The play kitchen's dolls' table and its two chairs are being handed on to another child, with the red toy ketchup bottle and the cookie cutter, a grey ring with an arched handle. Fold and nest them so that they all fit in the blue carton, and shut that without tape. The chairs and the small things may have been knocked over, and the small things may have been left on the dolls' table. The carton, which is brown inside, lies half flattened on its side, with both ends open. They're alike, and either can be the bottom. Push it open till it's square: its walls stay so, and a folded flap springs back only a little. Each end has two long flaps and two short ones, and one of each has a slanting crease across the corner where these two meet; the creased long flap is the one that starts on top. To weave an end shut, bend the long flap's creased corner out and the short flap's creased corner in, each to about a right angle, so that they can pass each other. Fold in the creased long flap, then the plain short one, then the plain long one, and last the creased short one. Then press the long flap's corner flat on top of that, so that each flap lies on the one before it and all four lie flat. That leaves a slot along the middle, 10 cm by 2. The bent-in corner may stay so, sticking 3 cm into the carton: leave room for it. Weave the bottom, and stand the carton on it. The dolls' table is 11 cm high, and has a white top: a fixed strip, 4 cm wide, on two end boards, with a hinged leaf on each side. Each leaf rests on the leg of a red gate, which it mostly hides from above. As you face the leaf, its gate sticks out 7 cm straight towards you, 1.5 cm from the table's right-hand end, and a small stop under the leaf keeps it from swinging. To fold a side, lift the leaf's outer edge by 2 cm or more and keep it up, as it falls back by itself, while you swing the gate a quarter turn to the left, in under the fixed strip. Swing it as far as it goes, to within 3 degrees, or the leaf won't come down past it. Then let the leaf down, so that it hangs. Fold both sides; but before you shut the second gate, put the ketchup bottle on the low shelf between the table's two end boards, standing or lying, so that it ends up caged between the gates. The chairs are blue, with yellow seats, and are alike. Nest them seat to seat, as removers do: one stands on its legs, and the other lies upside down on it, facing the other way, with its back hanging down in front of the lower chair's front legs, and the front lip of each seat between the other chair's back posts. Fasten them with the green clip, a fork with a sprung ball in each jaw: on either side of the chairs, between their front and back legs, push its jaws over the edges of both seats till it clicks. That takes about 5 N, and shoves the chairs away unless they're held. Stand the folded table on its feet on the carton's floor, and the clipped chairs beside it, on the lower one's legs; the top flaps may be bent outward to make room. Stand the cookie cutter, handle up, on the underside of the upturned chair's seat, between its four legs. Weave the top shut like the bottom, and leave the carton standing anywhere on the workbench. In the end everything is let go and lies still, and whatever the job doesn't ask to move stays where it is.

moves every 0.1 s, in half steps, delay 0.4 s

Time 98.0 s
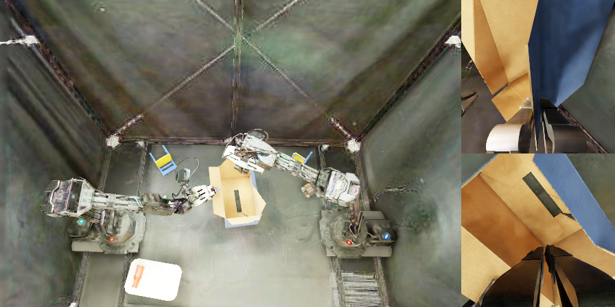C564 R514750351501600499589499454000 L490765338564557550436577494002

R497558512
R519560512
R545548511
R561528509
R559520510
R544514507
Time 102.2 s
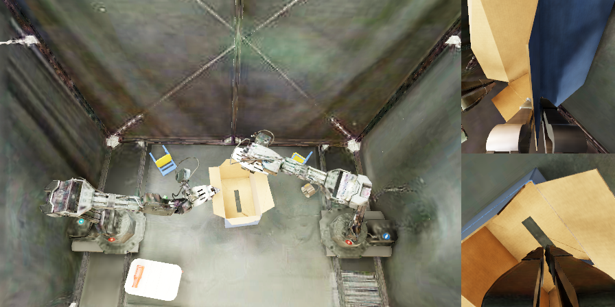C564 R520761359504599516589504454000 L490765338564558550436577494002

R466484533509496507500
R477486548503498506500
R486490555503502506500
R490488541502502504500
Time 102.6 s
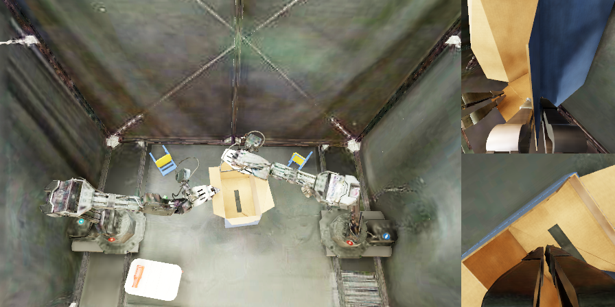C564 R512762361504596528589510455000 L490765338564558550436577494002

R491492531
R489492525501500506500
R492496523503500506500
R492494523503500506500
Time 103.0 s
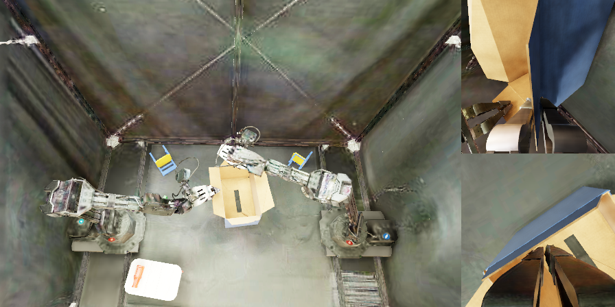C564 R509763367503595530589511456000 L490765338564558550436577494002

R494490517
R494490517
R494490519
R492494519
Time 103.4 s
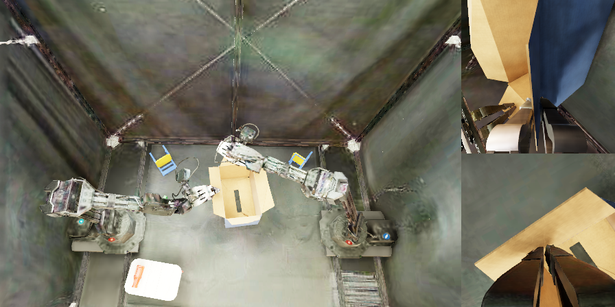C564 R508764371503595530589511456000 L490765338564558550436577494002

R492494521
R494488517
R495484512
R493482507
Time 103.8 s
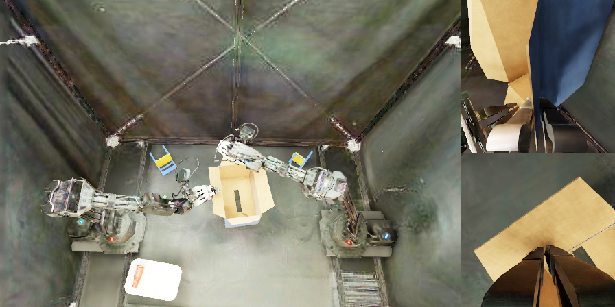C564 R508766373503595530589511457000 L490765338564558550436577494002

R493482505
R493482505
R496484504
R496490500
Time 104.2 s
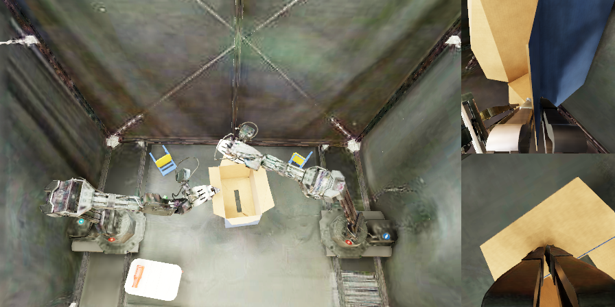C564 R508767374503595530589511456000 L490765338564558550436577494002

R496490500
R498490498
R498494498
R498496496
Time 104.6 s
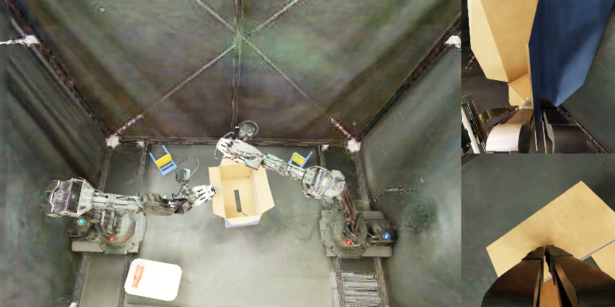C564 R507766375501595530589513456000 L490765338564558550436577494002

R500494498
R500494498
R500494498
hold
hold
R500496498
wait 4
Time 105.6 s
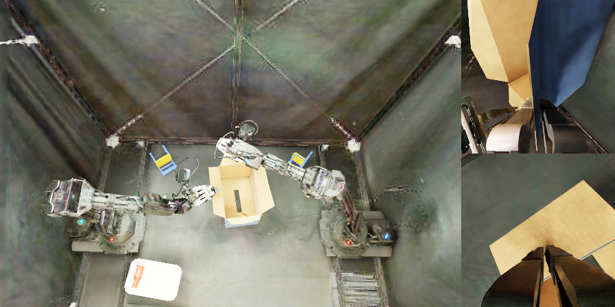C564 R507765375501595531589513456000 L490765338564558550436577494002

R501472492500500498528 L500500502500500500538
R503442486500502500528 L500500500500500500538
R501452486500500500520 L502498502500500500527
R511460489497484494500 L483482488500500500508
R521464492495470489500 L467466472
R531472495493466487500 L459442466
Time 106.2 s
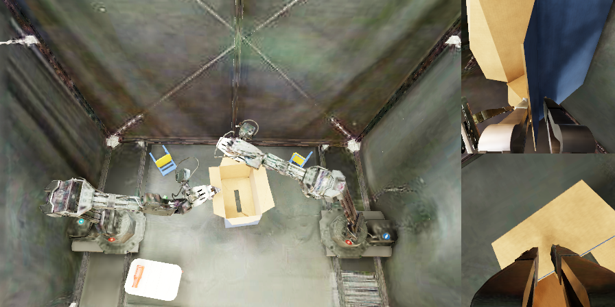C564 R507763375501595530589513456017 L490766338564558550436576494022

R534484500493464487500 L464430462
R528496503495476489500 L476446475
R532506501493476487500 L484458496509506509500
R536508500492468485500 L486462515520510518500
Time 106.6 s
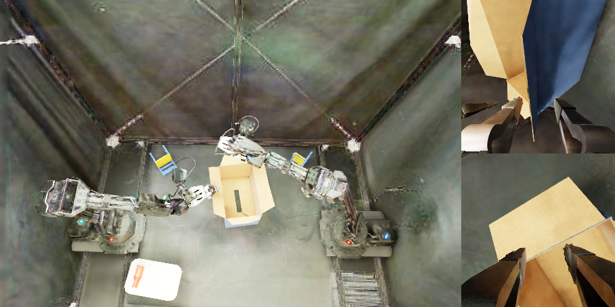C564 R510755373502596529594508467028 L486763336563558551435576494040

R542506498492462483500 L484468522526514525500
R544506501492462483500 L481478528528512525500
R544508499492460481500 L483484528527512527500
R544508499492460481500 L483484528527514529500
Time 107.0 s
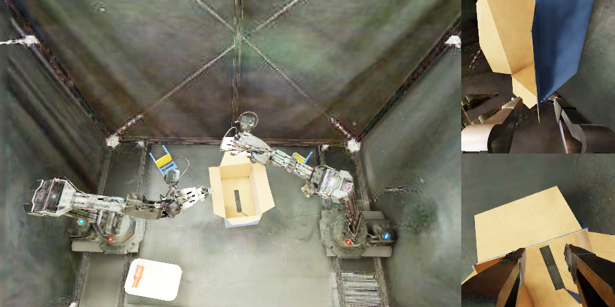C564 R514753373503596527599501486028 L480756333562560551431572499040

R542508498492460481500 L483486528525514531500
R544510501490462481500 L483486530523514531500
R544508501490462481500 L483486530523514531500
R546508501490462481500 L483486530523514531500
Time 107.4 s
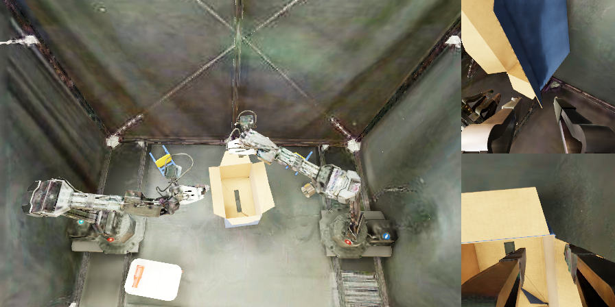C564 R521753372506597524599490512028 L476755338555562556419556517040

R546510501492462481500 L483486532523514531500
R544508501492462483500 L485486531521514530500
R544510501492462481500 L483488530519514532500
R544510501492462481500 L483488530519514534500
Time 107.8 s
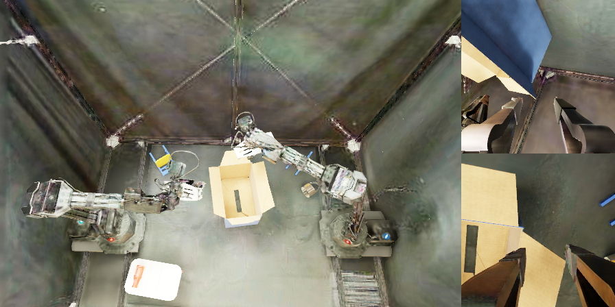C564 R528753372511597522590481539028 L471755343546564561411533533040

R544510501492460481500 L485488531517516534500
R544510501490460481500 L485488531517516534500
R544512499490462481500 L483488530515516534500
R544512499490462481500 L483490530515516534500
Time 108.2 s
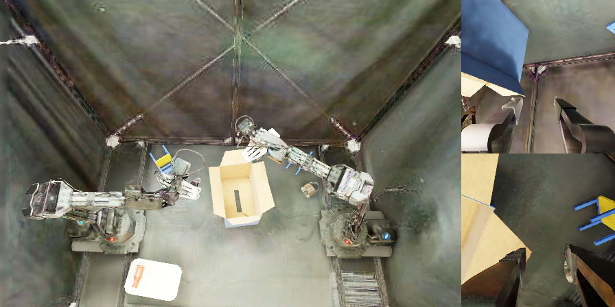C564 R535752372515597521575475561028 L467754348538566565411507545040

R544512499492462481500 L485488529513516534500
R544512501492462481500 L485488531512514535500
R544514501492460479500 L483488532510514535500
R542512500492460481500 L483488530508516535500
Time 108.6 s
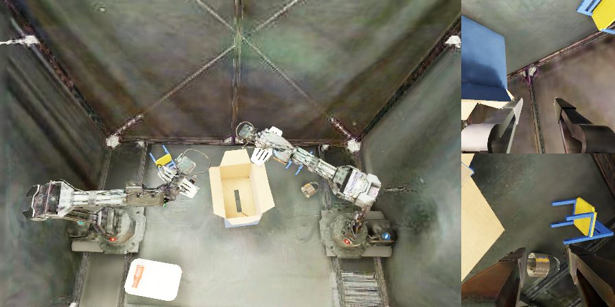C564 R542752372519596522553471580028 L462754353529567568418480554040

R542514500490460481500 L483488530508516535500
R542514498490462481500 L483488530506516535500
R540516498490462479500 L485488531506516535500
R542514498492460479500 L485490531504516535500
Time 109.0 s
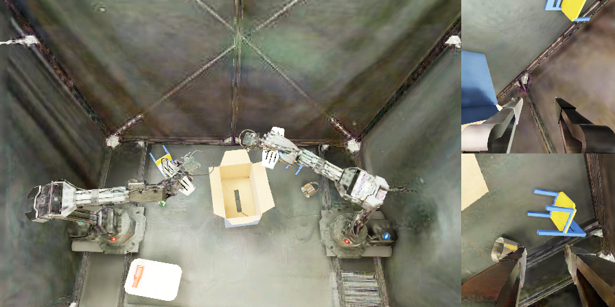C564 R549752371523594524526470592028 L458754359519569570433457561040

R542514500490460481500 L485490531504516535500
R542516500490462481500 L483490530502518534500
R542516500490462479500 L483490530500518534500
R542518498490460479500 L483488530500516534500
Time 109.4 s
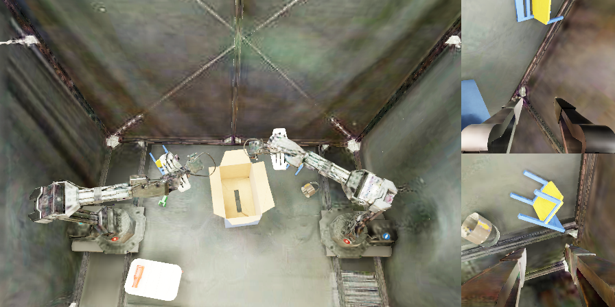C564 R556752371527593527498473596028 L453754364510570571455440566040

R544518499490460479500 L483488532500516534500
R542518500490462481500 L483490532498516534500
R542518500490462479500 L483490532496516534500
R542518500490460479500 L483490530496516534500
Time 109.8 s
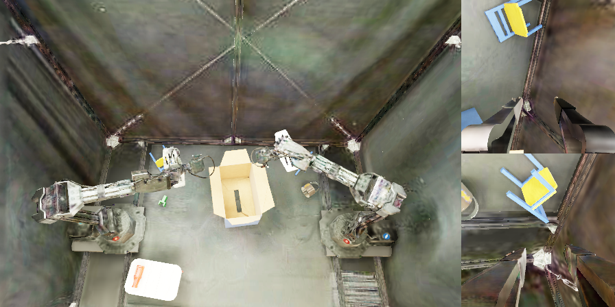C564 R563751371529591531470478593028 L449754369501571570480431570040

R540518498490460479500 L483490530494518534500
R540520498490460479500 L483490530494518534500
R540542500490464479500 L485488531492518533500
R536562500490468481500 L483490530492516533500
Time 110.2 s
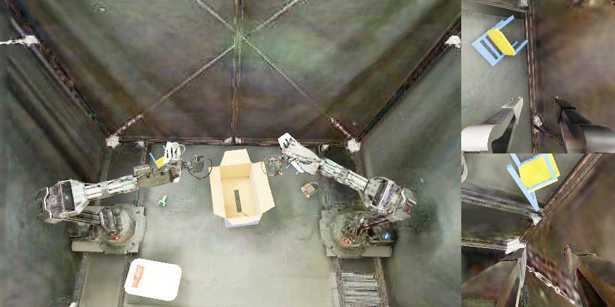C564 R570751371529589535445486582028 L444754374491572569507431572040

R524584501492482485500 L487490527493514527500
R512596499493494491500 L489490525493512523500
R508604499495500491500 L490488523494510519500
R506584499495500491500 L496490516497506512500
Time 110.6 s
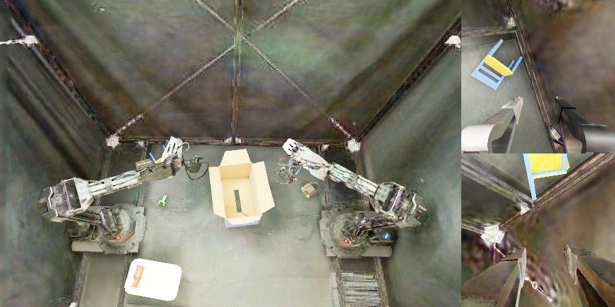C564 R576753371529587540425494566028 L440754379482572567533440573040

R506586497495500491500 L496490516497506510500
R506594497495502493500 L494490517495510514500
R505608494493502491500 L490488521492510517500
R507584495493502491500 L494490515495506512500
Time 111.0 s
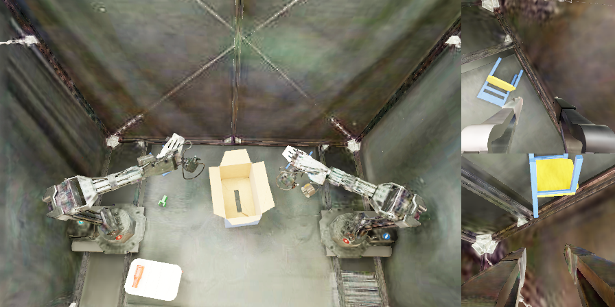C564 R578765371528587541421496561028 L437754382475572565549451572040

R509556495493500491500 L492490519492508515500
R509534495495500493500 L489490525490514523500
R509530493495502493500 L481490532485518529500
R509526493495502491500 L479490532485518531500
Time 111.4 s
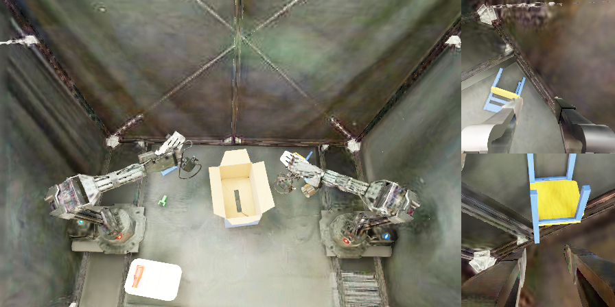C564 R578777372528587541421496562028 L435754385471572563559461571040

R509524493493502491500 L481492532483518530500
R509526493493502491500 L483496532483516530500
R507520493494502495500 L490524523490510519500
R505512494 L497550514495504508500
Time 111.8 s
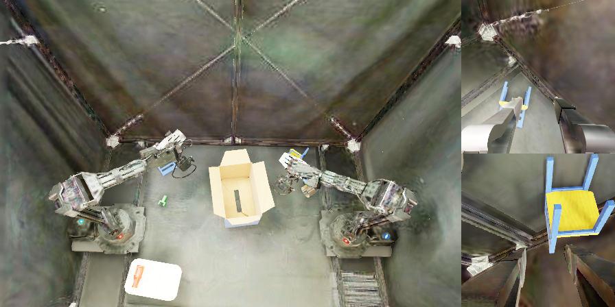C564 R578779372528587542421496561028 L431754389465572560572479567040

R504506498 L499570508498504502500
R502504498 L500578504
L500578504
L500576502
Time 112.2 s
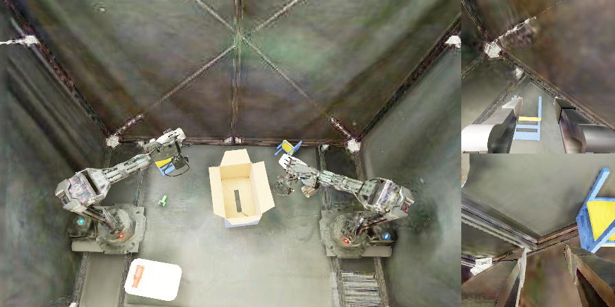C564 R578782371530587539421499562028 L428757393458572556579499561040

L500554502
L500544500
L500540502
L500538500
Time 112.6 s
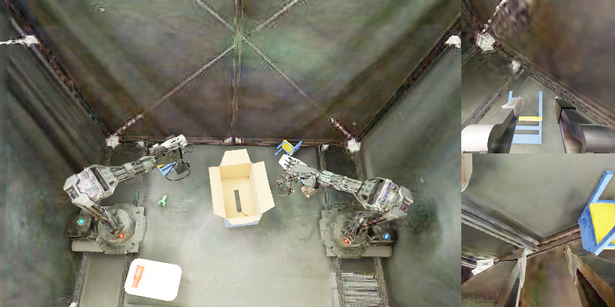C564 R579782371531587539421500562028 L428771394458572556580501559040

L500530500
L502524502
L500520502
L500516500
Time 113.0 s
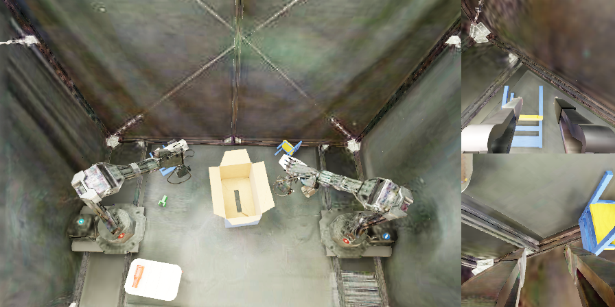C564 R579782371531587539421500562028 L428780394458572556581501559040

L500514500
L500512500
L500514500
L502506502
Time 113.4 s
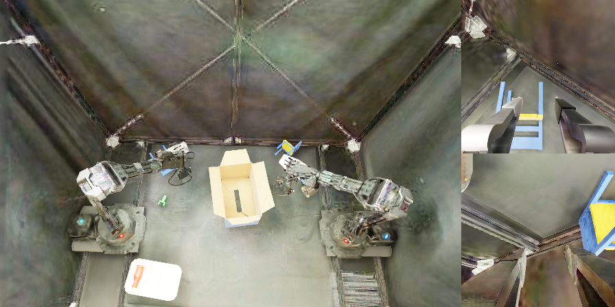C564 R579782371531587539422500562028 L428785394458572556581501559040

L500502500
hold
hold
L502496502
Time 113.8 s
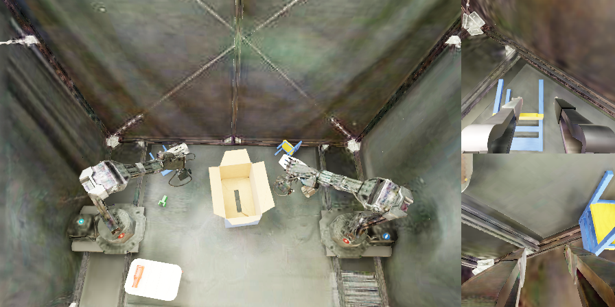C564 R579782371531587539422500562028 L428788394458571556581501559040

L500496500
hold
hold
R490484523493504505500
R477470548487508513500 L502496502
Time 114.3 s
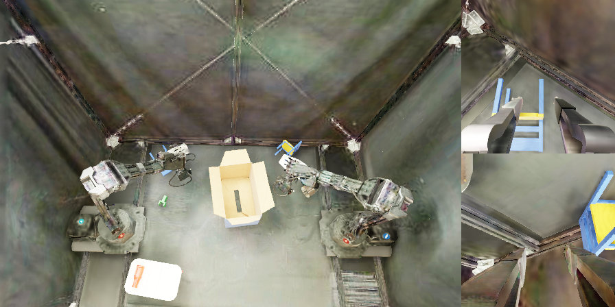C564 R579782371531587539422500562028 L428788394458571556580501559040

R469460561484512518500
R465478569482514522500
R460500572479516524500
R463508566482514520500
